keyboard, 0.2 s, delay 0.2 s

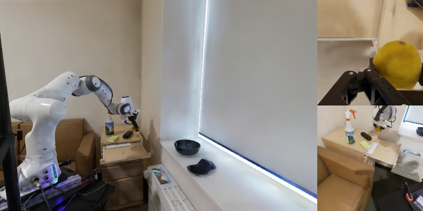R -207 439 1452, 23 93 30, -39 -19 90, 59. Camera 542, 0 14 99, 100 -2 0

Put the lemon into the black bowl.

> d12 r6 s23 e1 x40
